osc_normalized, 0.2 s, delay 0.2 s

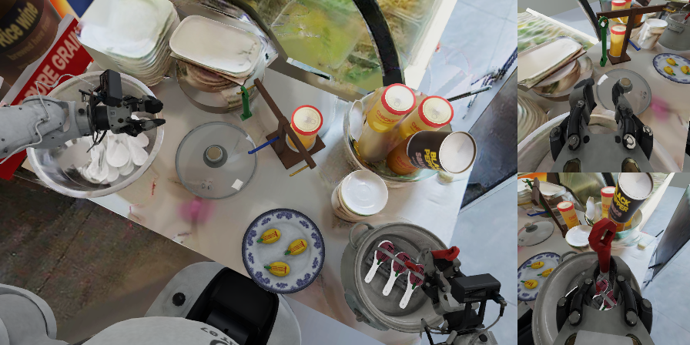R 432 -297 202, 77 57 -30, 59 -81 -1, 16. L 422 392 179, 65 -72 -26, -74 -67 0, 30. Camera 240 13 891, 23 13 -96, 49 -87 0

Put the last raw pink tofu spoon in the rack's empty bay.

[-0.008, 0.140, 0.085, 0.000, -0.003, 0.122, 1.00, 0.000, 0.000, 0.000, 0.000, 0.000, 0.000, 0.50]
